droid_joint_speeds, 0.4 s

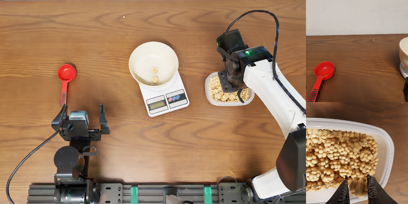R joints 15 99 75 -59 18 2, 341 -216 122, 19 -29 -94, 17 -93 32, 21. L joints 0 2 1 -7 0 2, 243 255 170, 99 2 -14, 1 -100 -3, 97. Camera 30 51 883, 31 0 -95, -1 -100 -1

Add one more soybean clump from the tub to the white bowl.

[0.05, 0.07, 0.10, -0.05, -0.05, 0.09, 0.80, 0.00, 0.00, 0.00, 0.00, 0.00, 0.00, 0.00]
